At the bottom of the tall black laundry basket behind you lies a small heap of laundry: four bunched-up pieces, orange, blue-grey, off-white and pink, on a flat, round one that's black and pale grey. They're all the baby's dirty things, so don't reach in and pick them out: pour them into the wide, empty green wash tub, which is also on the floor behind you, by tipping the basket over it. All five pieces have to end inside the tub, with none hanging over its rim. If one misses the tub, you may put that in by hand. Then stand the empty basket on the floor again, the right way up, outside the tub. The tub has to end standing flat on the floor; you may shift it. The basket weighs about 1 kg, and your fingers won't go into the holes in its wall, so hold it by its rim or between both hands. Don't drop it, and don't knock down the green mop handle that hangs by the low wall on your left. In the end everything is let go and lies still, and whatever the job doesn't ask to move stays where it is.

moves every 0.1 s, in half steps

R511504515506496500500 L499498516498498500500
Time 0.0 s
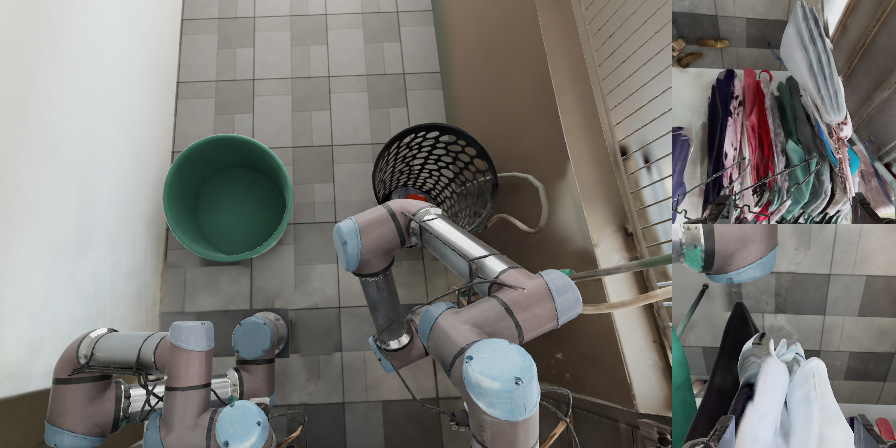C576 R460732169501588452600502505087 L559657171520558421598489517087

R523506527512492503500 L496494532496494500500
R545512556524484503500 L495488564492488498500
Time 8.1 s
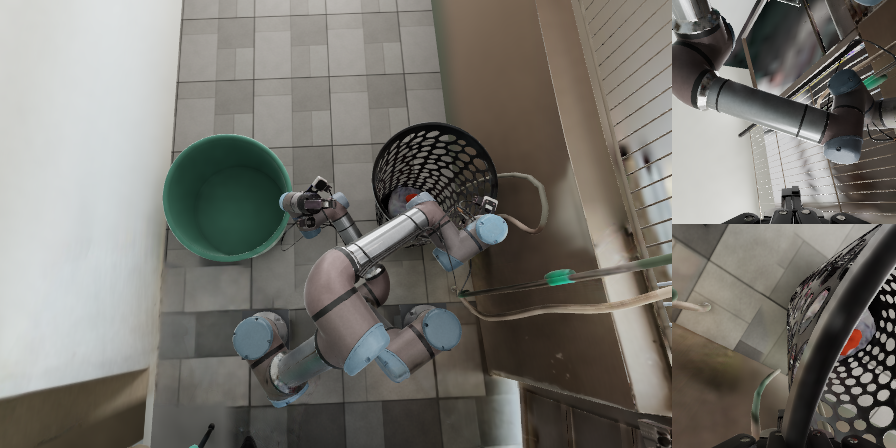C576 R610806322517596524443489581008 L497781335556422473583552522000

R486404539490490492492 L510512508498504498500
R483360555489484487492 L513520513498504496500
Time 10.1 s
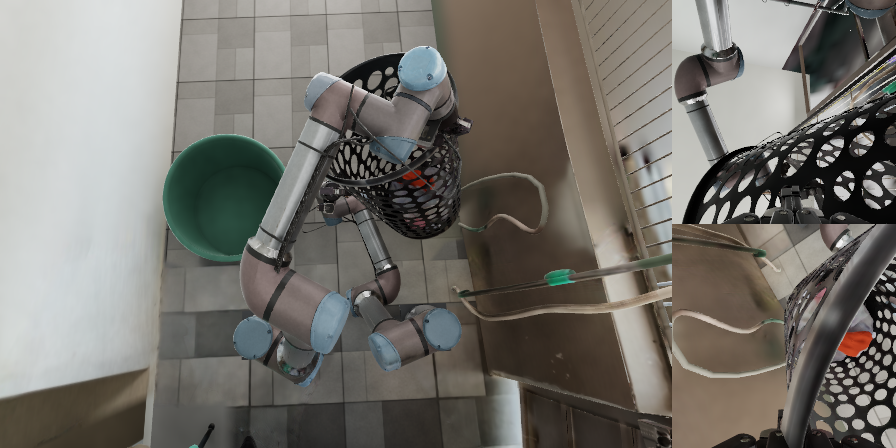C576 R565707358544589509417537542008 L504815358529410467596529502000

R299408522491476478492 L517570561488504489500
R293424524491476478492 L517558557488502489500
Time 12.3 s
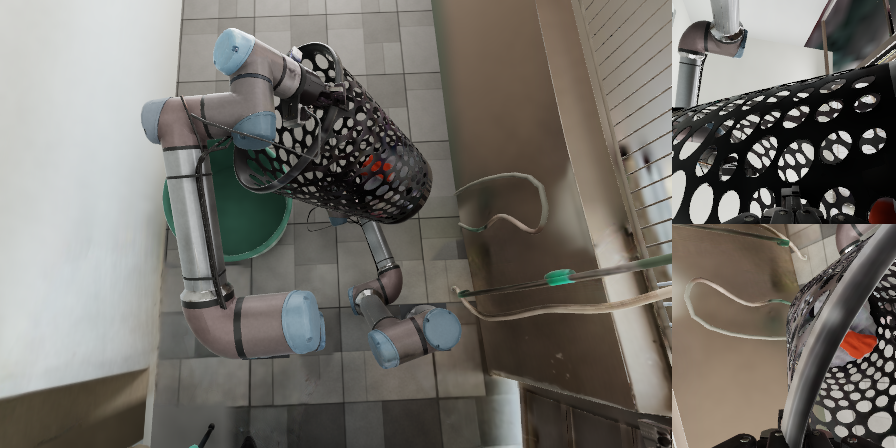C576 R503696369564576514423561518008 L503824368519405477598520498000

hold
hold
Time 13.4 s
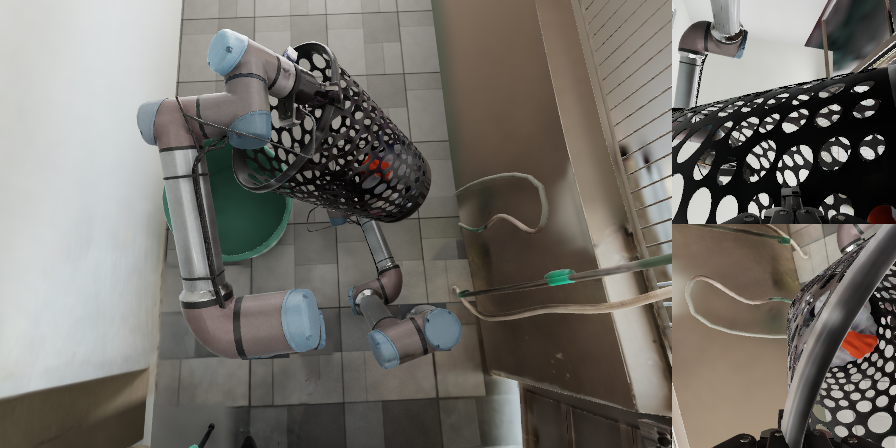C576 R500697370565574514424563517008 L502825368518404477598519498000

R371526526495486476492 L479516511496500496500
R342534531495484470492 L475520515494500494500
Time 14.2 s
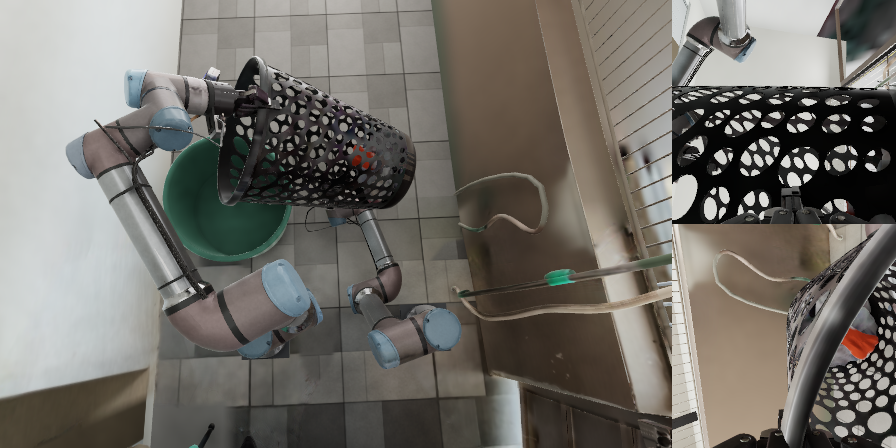C576 R459708376581554523444583504008 L498830373513403482599514496000

R300574497500470454492 L494490548492502494500
R300580491500468452492 L497484556492502492500
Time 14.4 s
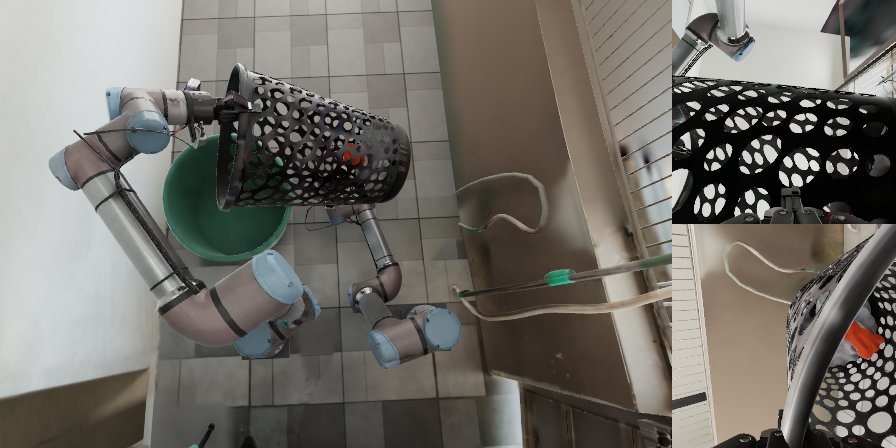C576 R447713376584546528452588500008 L497830375511402483599512496000

R307586481502464448492 L501474570490502492500
R309592475505462446492 L504466582488502489500
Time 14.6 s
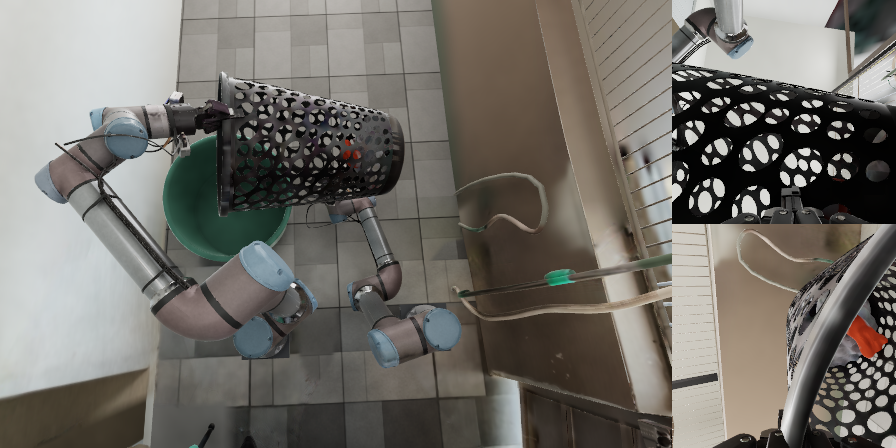C576 R435718376586537534461592498008 L497829379510402485599510495000

R323598466507458446492 L505456598486502489500
R336600460509456446492 L507450610486502489500
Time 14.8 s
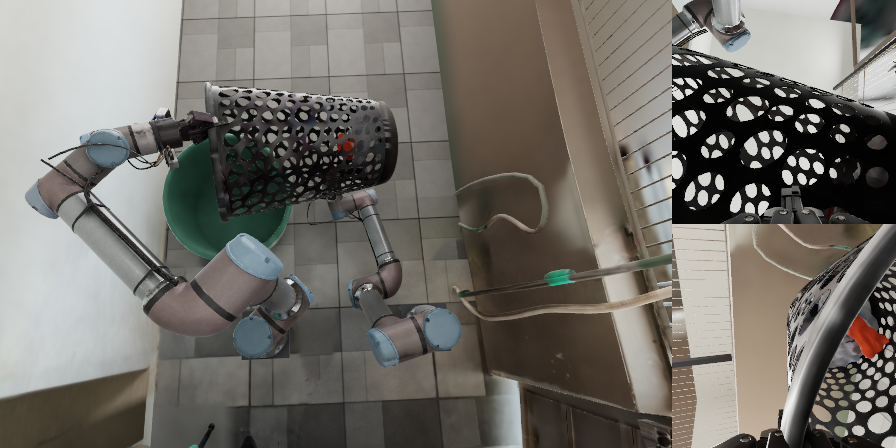C576 R424723374587527542472596496008 L498827385507401488600508495000

R356602455513454447492 L504442626484502489500
R372604450514452449492 L504436636484502489500
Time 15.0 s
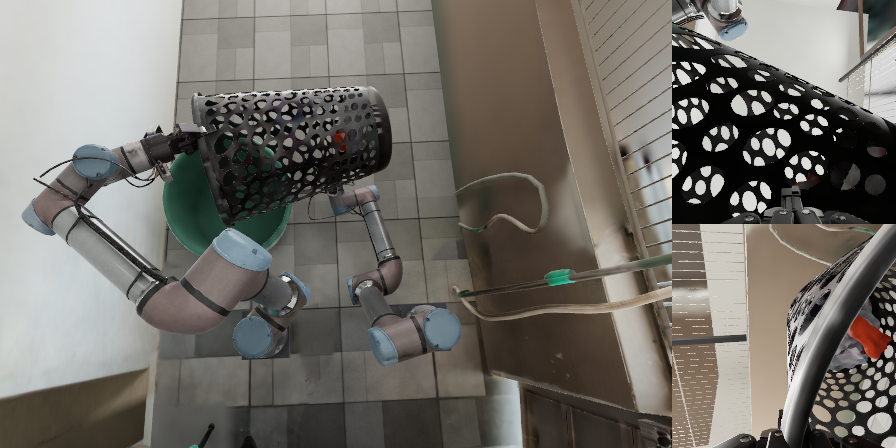C576 R415730371585516550483599496008 L498824392505401491600505494000

R392600449516454451492 L497432642482502489500
R408596450516454455492 L491432642482502489500
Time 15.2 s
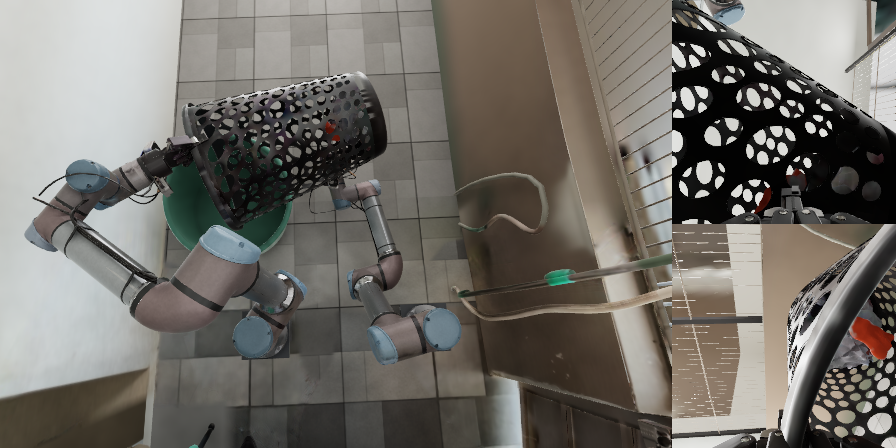C576 R408736368581506558494600499008 L498820400503400495600503493000

R424590452516458459492 L483432637482502489500
R436584455516460461492 L476432631484502489500
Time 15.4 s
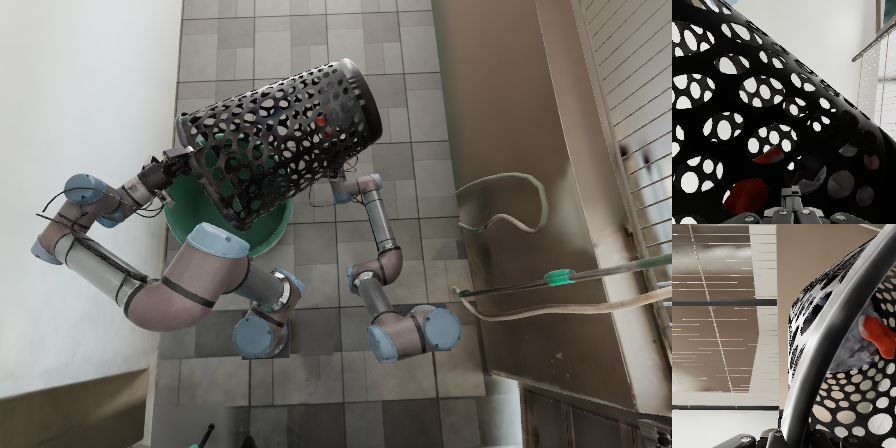C576 R403741366575496566503600502008 L497816409500400499600500493000

R446580459518462465493 L470432625484502491500
R454576462518466467493 L464432620484500491500
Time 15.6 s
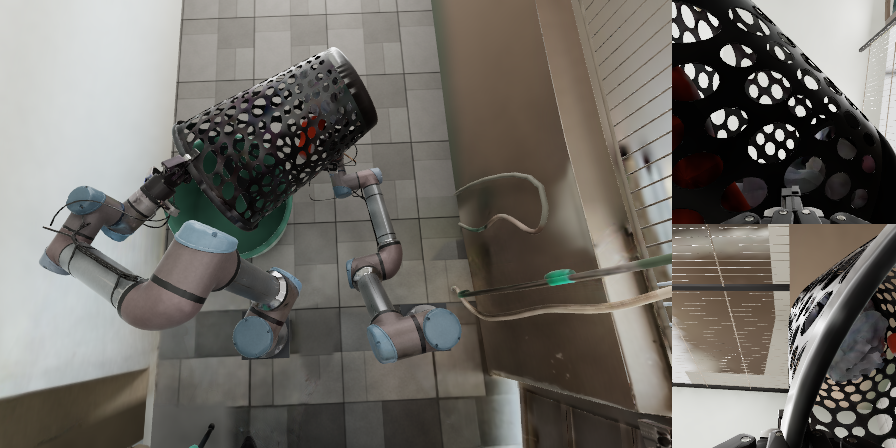C576 R399746363569488571510599506008 L495813416498400502600498493000

R458572466517468469493 L457430614484500491500
R459572468519468469493 L451428612484500491500
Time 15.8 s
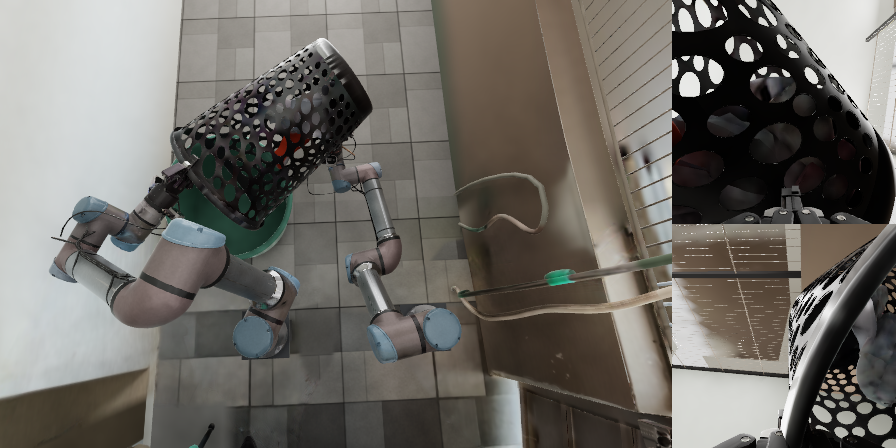C576 R397751361564481575516598511008 L493809424497400505600496493000

R461572472519470469493 L443424609484500489500
R461572472521470469493 L437420609484500489500
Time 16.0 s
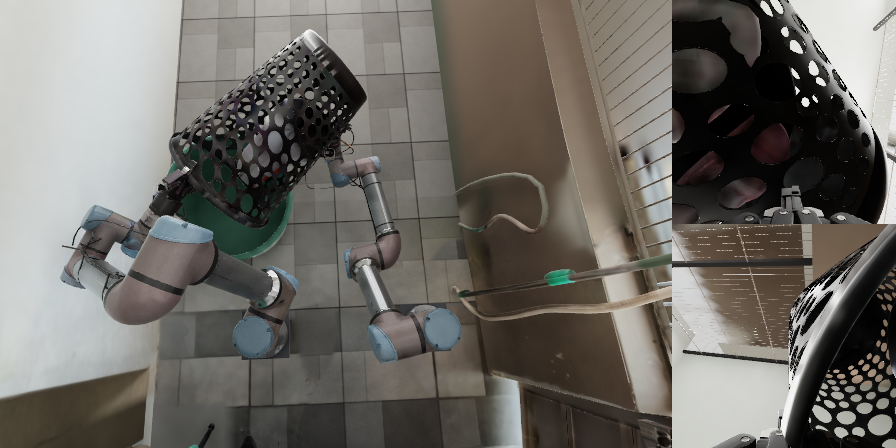C576 R394756359557474578521596516008 L490805430495401509600494493000

R459578476523470469493 L425410611482500489500
R455582480528470467493 L415402612483498487500
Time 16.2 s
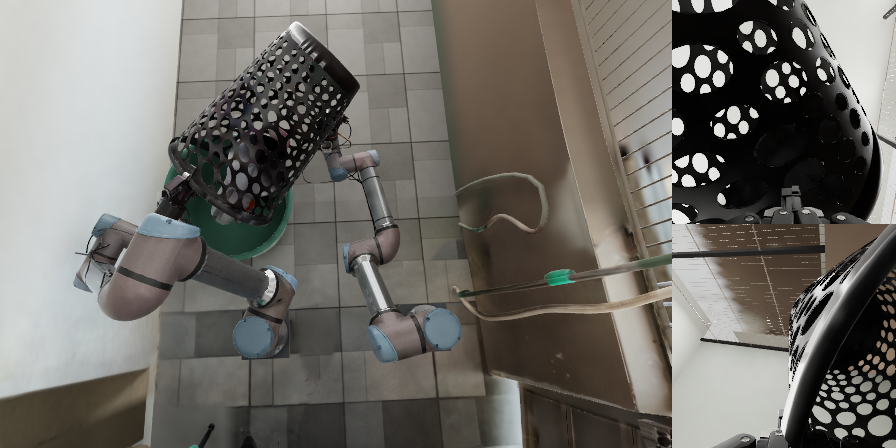C576 R392760358551467580526594522008 L486800437492401513599491493000

R453582486527472469493 L411400604481498487500
R452580490527474469493 L411400596483498487500
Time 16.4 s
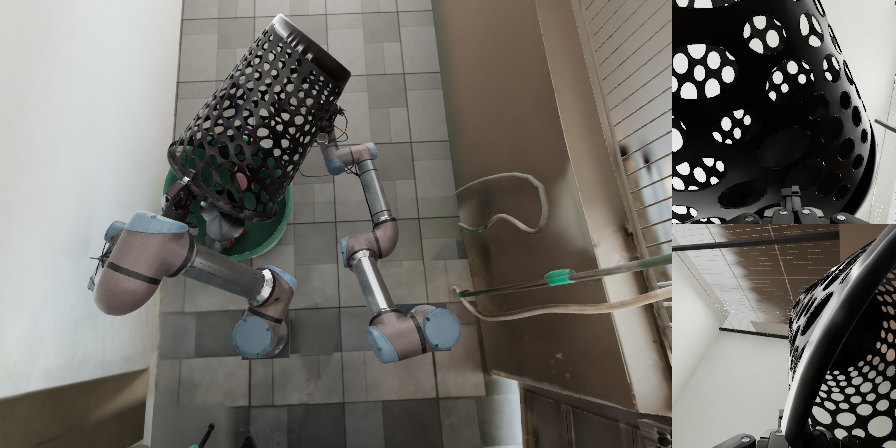C576 R389765357544459580530591529008 L481794444490402516599488494000

R458568496523480473493 L420412576484498489500
R464558498521484477493 L433424561486498491500
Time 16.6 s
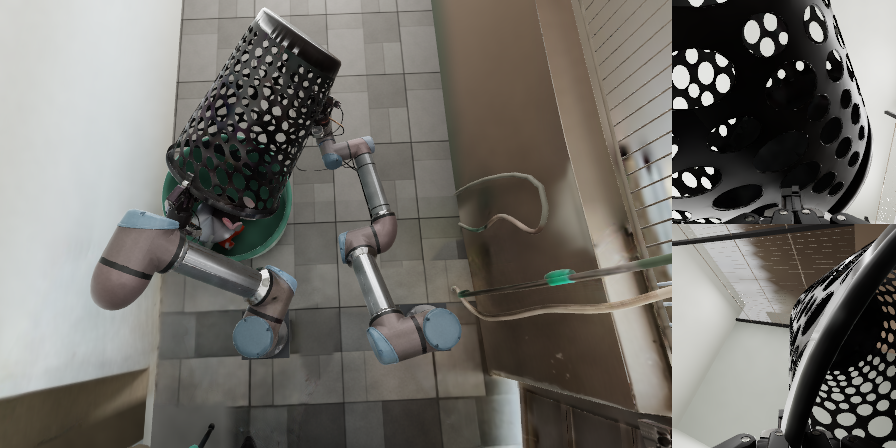C576 R387770357538453580534587536008 L476789449487403520599486495000

R476538501515490485493 L452444540490498494500
R484524501510494490493 L469462523494500496500
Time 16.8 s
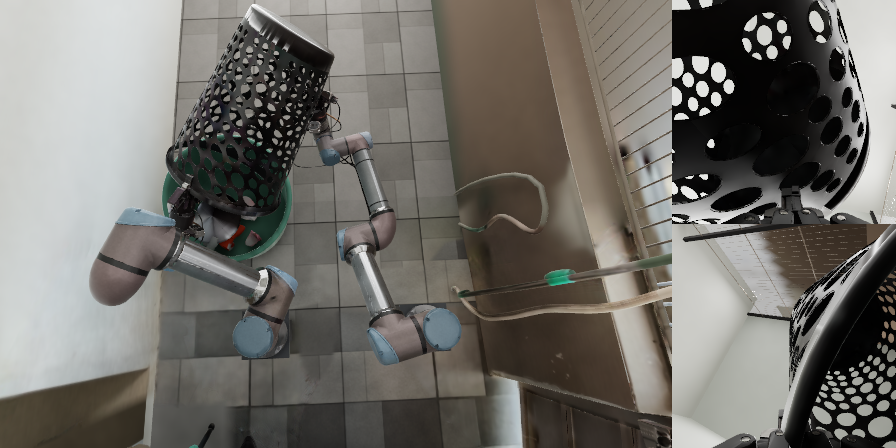C576 R385773357534449579536585539007 L473786452486404522599484496000

R490512500506496494493 L481476511
R494504500 L490486506
